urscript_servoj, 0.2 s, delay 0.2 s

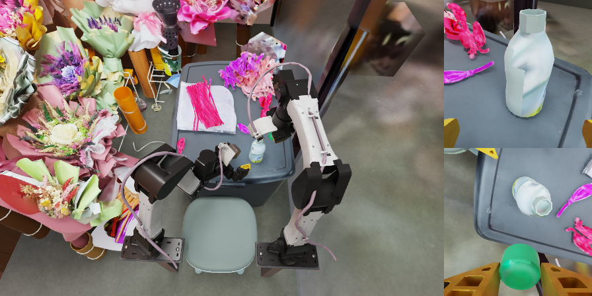R joints 9 101 108 -87 -2 -104, 346 -168 236, 16 6 -98, 90 40 18, 29. L joints -35 112 31 65 16 2, 339 -61 81, 61 -75 -25, -77 -63 3, 94. Camera -156 -10 916, 54 2 -84, 4 -100 1
servoj([0.1550, 1.7657, 1.8785, -1.5102, -0.0315, -1.8233]) # right
rq_move(177) # right
servoj([-0.6107, 1.9515, 0.5487, 1.1388, 0.2779, 0.0360]) # left
rq_move(0) # left

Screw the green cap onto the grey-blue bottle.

servoj([0.1406, 1.7749, 1.8661, -1.5185, -0.0316, -1.8404]) # right
rq_move(205) # right
servoj([-0.6197, 1.9580, 0.5704, 1.1531, 0.2943, 0.0496]) # left
